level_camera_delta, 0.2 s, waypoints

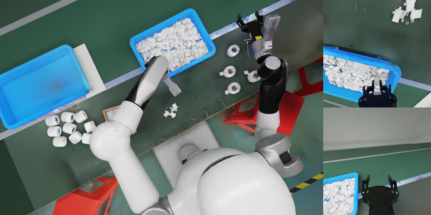R 374 879 437, -17 26 95, 98 0 17, 69. L -25 1049 268, -1 96 29, -76 18 -62, 19. Camera 1132, 0 100 5, 100 0 0

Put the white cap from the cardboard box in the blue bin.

R500500500 L505514504500501501493
